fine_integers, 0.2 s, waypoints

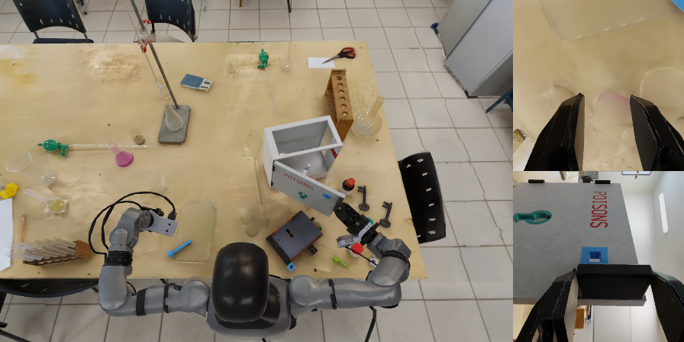R 259 -271 226, 75 66 0, 0 1 100, 52. L 238 311 153, 28 -4 -96, -91 32 -27, 33. Camera -12 -25 1024, 44 1 -90, 0 -100 -1
25855,-27129,22604,7657,17233,17120,5201,23835,31086,15278,-16947,23797,-2827,3257

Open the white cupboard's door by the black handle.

25854,-26929,22604,7679,17269,17169,6586,23803,31099,15317,-17099,23706,-2800,3294
